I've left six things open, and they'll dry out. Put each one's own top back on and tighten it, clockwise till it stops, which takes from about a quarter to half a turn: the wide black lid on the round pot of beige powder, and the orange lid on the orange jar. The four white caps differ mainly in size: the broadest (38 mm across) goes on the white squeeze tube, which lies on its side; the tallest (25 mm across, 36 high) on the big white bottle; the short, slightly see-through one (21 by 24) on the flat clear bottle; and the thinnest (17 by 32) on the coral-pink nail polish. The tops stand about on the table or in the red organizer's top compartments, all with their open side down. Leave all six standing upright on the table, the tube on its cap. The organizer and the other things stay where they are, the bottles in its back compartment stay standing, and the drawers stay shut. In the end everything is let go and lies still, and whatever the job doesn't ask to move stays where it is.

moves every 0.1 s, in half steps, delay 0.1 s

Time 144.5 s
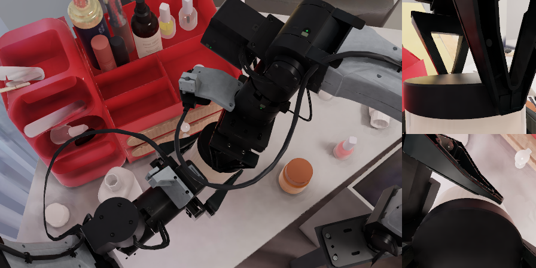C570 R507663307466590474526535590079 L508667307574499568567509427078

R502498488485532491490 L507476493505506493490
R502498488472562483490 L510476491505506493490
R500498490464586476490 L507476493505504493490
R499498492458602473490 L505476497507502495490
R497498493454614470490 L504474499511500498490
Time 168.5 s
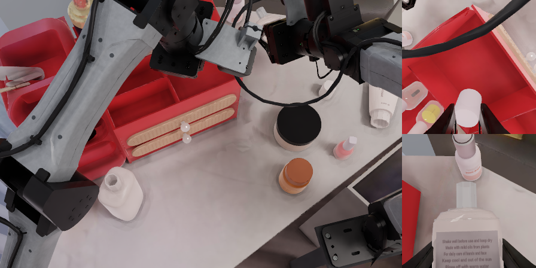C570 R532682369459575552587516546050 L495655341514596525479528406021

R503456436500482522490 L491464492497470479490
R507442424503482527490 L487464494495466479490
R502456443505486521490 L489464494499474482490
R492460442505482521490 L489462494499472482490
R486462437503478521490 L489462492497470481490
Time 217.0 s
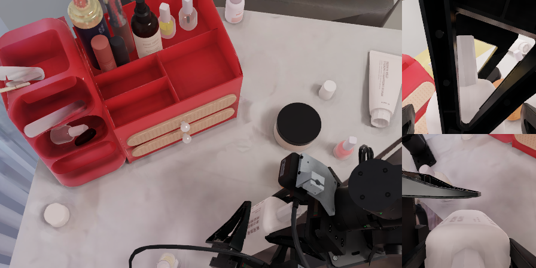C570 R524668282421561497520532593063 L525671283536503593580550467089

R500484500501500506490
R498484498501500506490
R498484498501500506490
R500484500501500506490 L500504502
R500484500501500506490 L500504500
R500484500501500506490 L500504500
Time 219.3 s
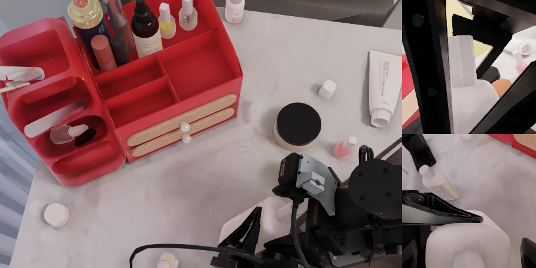C570 R524668282421561497520531593088 L526671283536503593581549467048

R500486498
R512458500499496506500
R524432504499494508500
R524422502500494510500
R527414498502490511500
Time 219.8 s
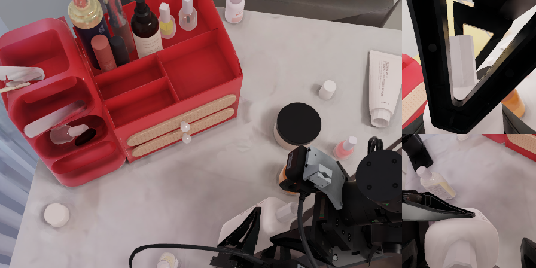C570 R527664284421562498523532592088 L526671283536503593580550467048

R536416500501490504500
R528424501501490506500
R498434512508480499500
R477448527514474488500
R466452533517472487500
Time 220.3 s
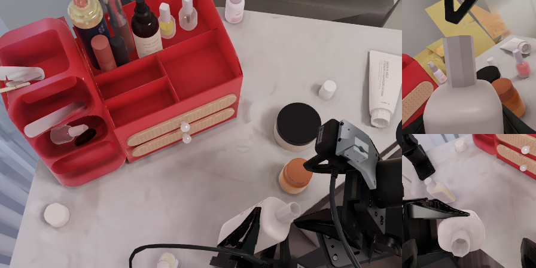C570 R532652289423563500525530592088 L526671283536503593580550467048

R465470541518468489500
R465484549518468487500
R465492553518470487500
R474506556521468485493
R488516561521468483493
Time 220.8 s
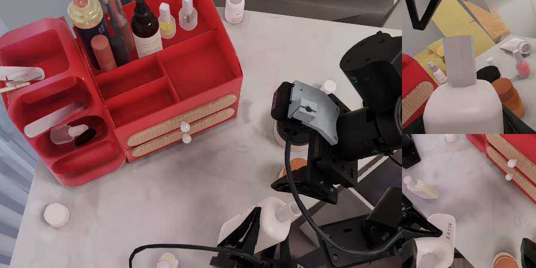C570 R524651302435576496516519597085 L526671283536503593580550467048

R495514552520470487500
R506520550521468485494
R518528550521468483494
R520524548523472484500
R525522545521474483494
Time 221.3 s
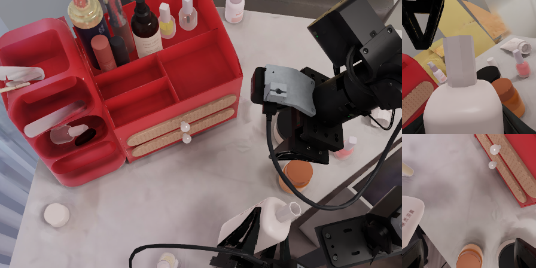C570 R525659313447584493504511599077 L526671283536503593580550467048

R529520542519476483494
R531522544519476481500
R533522544519476481500
R540528550518474479494
R550532553516470476494
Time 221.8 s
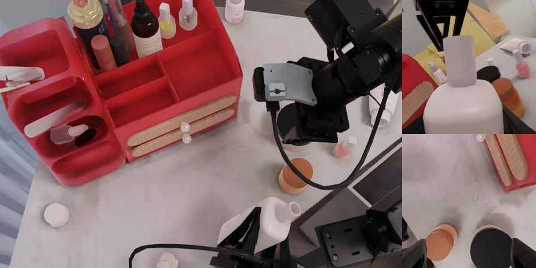C570 R532668322460592494491503600069 L526671283536503593580550467048

R545528546514470478500
R544526550516468478494
R547524559518466479494
R543522556516470480500
R545522558514468478494
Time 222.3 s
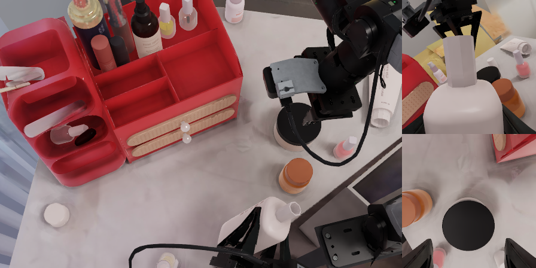C570 R540675330474596494476500597061 L526671283536503593580549467048

R546522565516466478494
R542520562516468480500
R548522561514468478495
R550522561512466476495
R549522559510470477500
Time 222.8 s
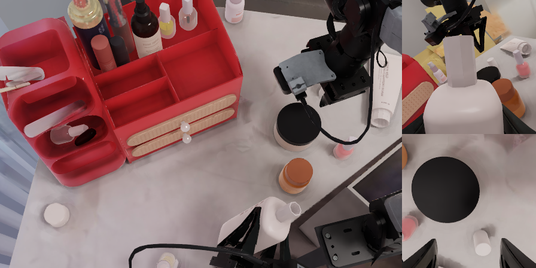C570 R550683341489599496458499591051 L526671283536503593580549467048

R546520552508472479500
R541514548507476481500
R535510543507478483500
R530506536506482487500
R527504531504484489500
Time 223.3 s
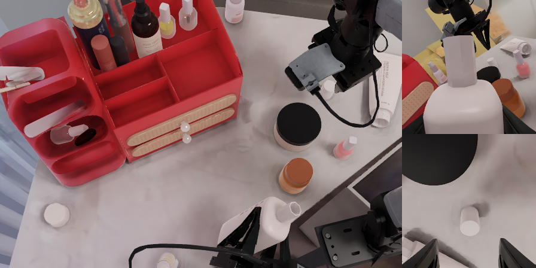C570 R557688348500600498445502584051 L526671283536503593580549467048

R522502528504488490500
R518500527504490490500
R509498516503494496500
R501496508
R496498501500498502500
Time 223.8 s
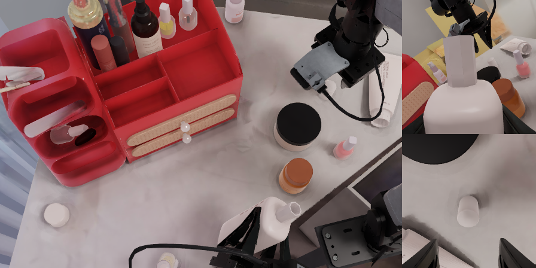C570 R559689350504600498441504581051 L526671283536503593580549467048

R494498499
R496498499
R498498500
R496498499
R496498499
R496498499
R496498499
R498498500
hold
hold
R498498500
R498498500
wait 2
R503520496498500502506
R506542491496500501506
R507562485494500499509
R510568477488500498506
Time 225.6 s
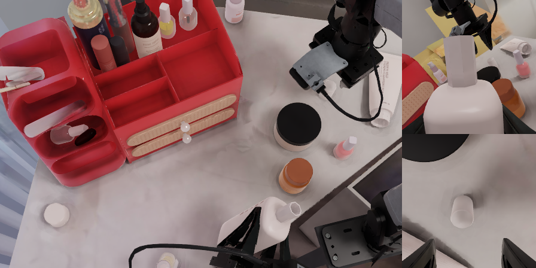C570 R559692351503600500440501580058 L526671283536503593580549467048

R510560479488502498500
R509552481490502498500
R507546485492502499500
R507542485492502499500
R507538483492502499500
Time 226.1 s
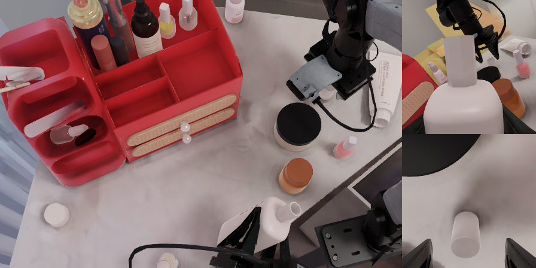C570 R559700350503600498440503580061 L526671283536503593580549467048

R509534483494502499500
R509532483494502499500
R506526489496502499500
R505522497498502502500
R505518495
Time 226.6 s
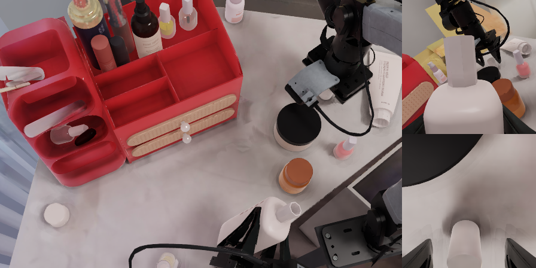C570 R559704351503600500440502580061 L526671283536503593580549467048

R506518489494502499500
R506516487494502499500
R506516487494502499500
R506516487494502499500
R506516487494502499500
R506516487494502499500
R506514489494502499500
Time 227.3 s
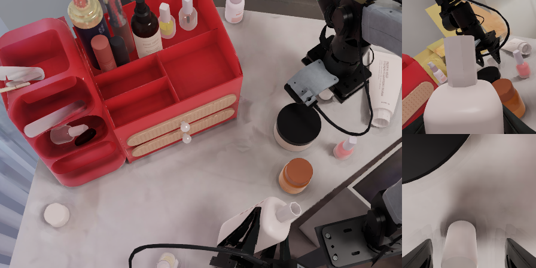C570 R559705351503600500440502580061 L526671283536503593580549467048

R505508493
R505504497
R502502498
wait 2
R502502498500502502460
R502502498500502502460
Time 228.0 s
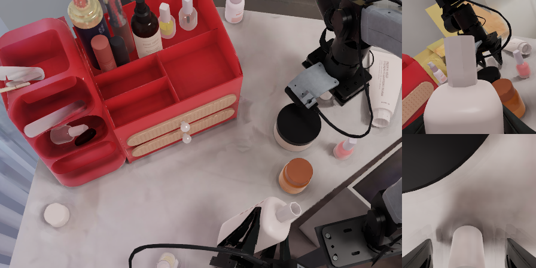C570 R559706350503600498440503580041 L526671283536503593580549467048

R500502498500502502460
R500500498500500500476
R500500498500500500476
R500500498500500500476
R494456501502500502490
R487412506505498505490
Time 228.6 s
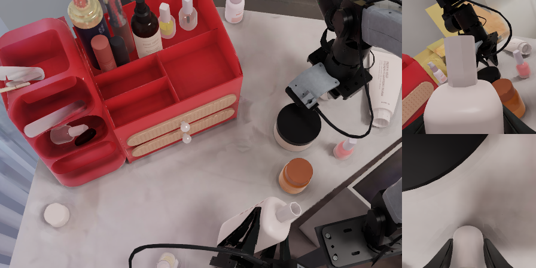C570 R560706349504600497440505580025 L526671283536503593580549467048

R462374498512490512490
R433350501522482524490
R422356472522474528490
R420368456518468527490
R424382436515466529490
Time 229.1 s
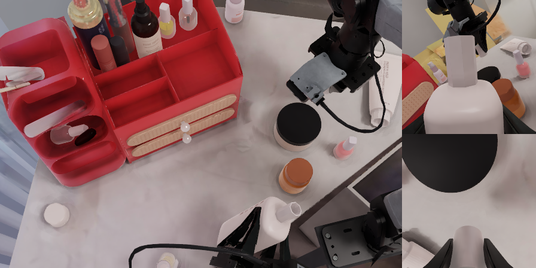C570 R553686343497600498434499575025 L526671283536503593581549467048

R423390426513464529490
R432406425511466528490
R441420431508470526490
R449432432506472525490
R461446453507480519490
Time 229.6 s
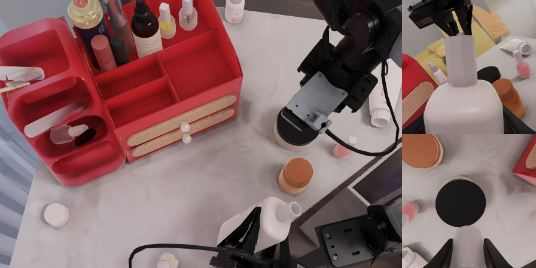C570 R542670327484599499420488559025 L526671283536503593581549467048

R466446448506478521490
R468444438503476521490
R466440423502472523490
R473450447505478519490
R477448445505478521490
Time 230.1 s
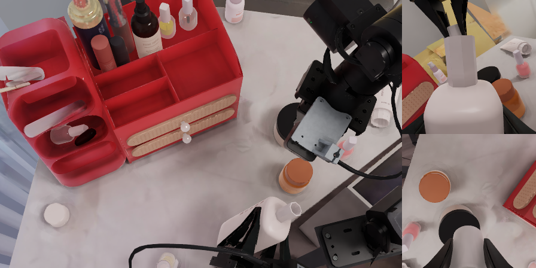C570 R537663314474596494413479546025 L526671283536503593581549467048

R481446436504476523490
R480442426504472525490
R485436420507470530490
R490436417505470531490
R494438426505474529490
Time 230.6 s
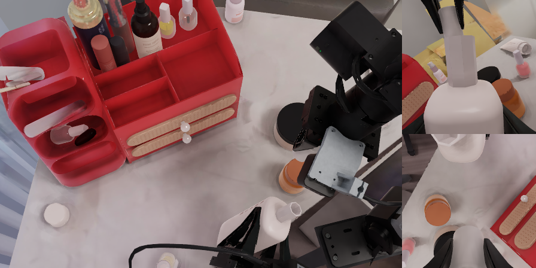C570 R535656300465593490410469531025 L526671283536503593581549467048

R500440427505474529490
R504446430505474529490
R508450432503476527490
R504460452503482521490
R498482465500490514490
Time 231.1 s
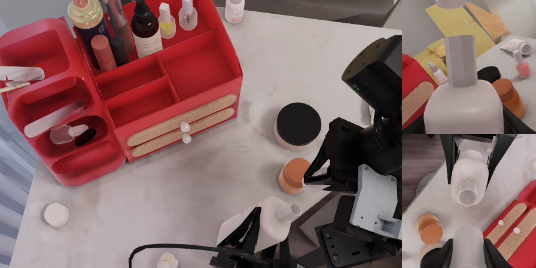C570 R537650289454588487412456517025 L526671283536503593581549467048

R492500474499494508490
R492510476499498506490
R497518479
R500516486
R502514490
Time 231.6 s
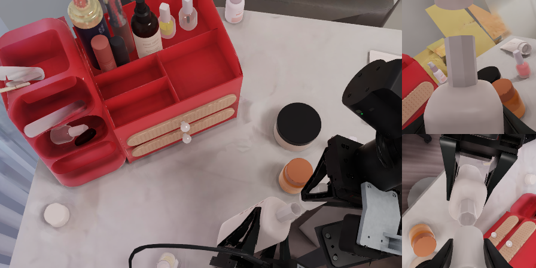C570 R535651284451586484413452512025 L526671283536503593581549467048

R501514492
R501510494
R502500498
R502492502502504502490
R502490502
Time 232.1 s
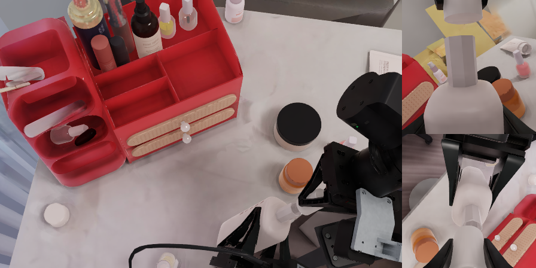C570 R535654283451586485413452513025 L526671283536503593581549467048

R500490502
R500490500
R500490500
R500490500
R500490502
R500490502
R500490502
R500490500
R500490502
R500490502
R500490500
R500490500
R496496499510494504490
R492500497515486505490
R492504497518484503490
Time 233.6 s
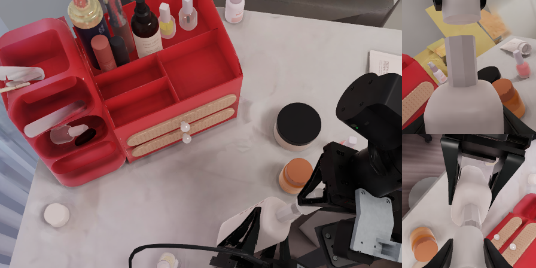C570 R534653283451586486413452511025 L526671283536503593581549467048

R496512497518482501490
R496516497520482499490
R496520497520480499490
R500514500516486501490
R504510501510492500490
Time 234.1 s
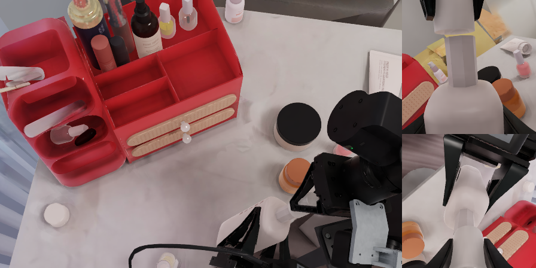C570 R532655282451586489413450496025 L525671283536503593581549467048

R502506498506494501490
R502506498504494501490
R502506498504496501490
R502504498
R502504498
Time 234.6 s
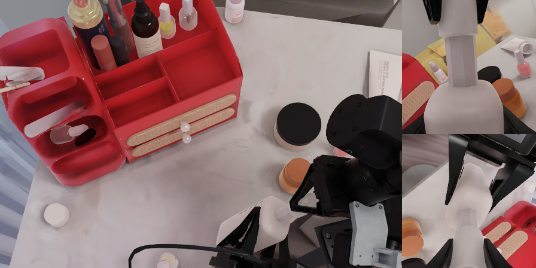C570 R532655282451587490414450493026 L525671283536503593581549467048

R502504498
R502504498
R502504498
R502504498
R502504498
R502504498
R494514497504494501490
R489524496504492501490
R490520496502494498490
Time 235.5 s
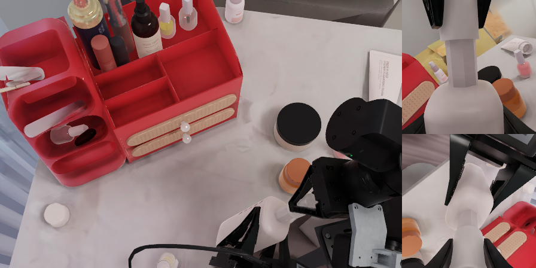C570 R532657282450586491414450491026 L525671283536503593581549467047

R492518497502494498490
R490518498504494499490
R490522496504494499490
R494516499
R494518497 L504498501
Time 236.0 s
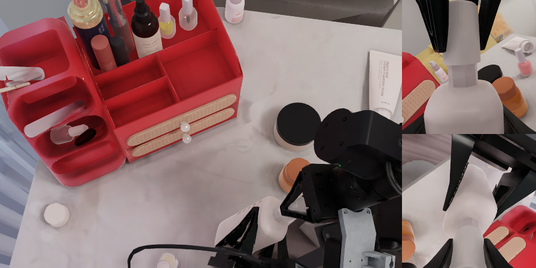C570 R530660282450586492415449487026 L525672283535503594581550468047

R493522495500496498490 L506496499
R491526494501494496490 L509496497
R491530492499494496490 L511494498
R493528493497494493490 L515492496499504496490
R497524491479522490490 L519490497499506496490
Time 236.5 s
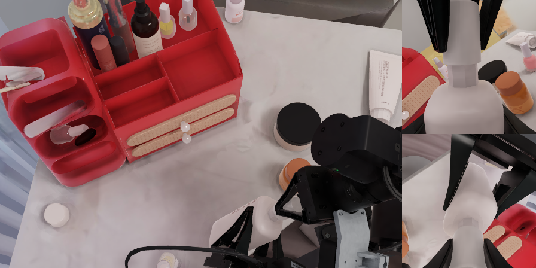C570 R528661282448585493416448485026 L522673284532504595580552471047

R500522490464548488490 L521486495499508494490
R500520490448572485490 L521484495499508492490
R497518491440586484490 L521482495499508492490
R497518491436592483490 L521484495499508492490
R499518492436594483490 L521484495499508492490
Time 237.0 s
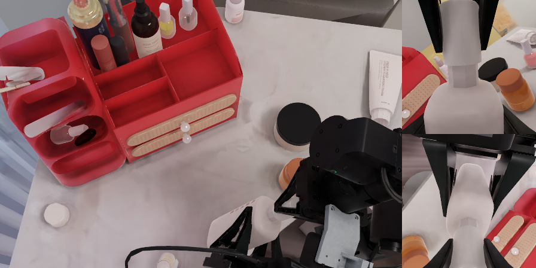C570 R528662283449586493417452528026 L522673284532504595579553471047

R499518492434596483490 L521484495499508492490
R499518492434596483490 L521482495500508490490
R499518492434596483490 L521484495499508492490
R499518492434596483490 L521484495499508492490
R499520492432596480490 L521484495499508492490
